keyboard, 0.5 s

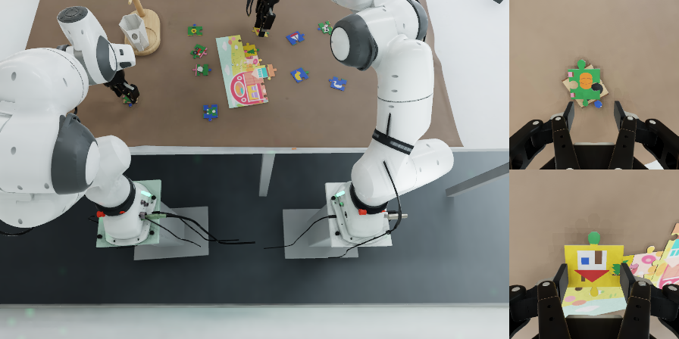R 29 863 859, -26 92 -30, 23 -24 -94, 55. L -430 878 572, -2 100 -2, 88 1 -47, 56. Camera 913, 1 94 33, 100 -1 0

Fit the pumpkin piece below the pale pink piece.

R> f1 x10 L> x1
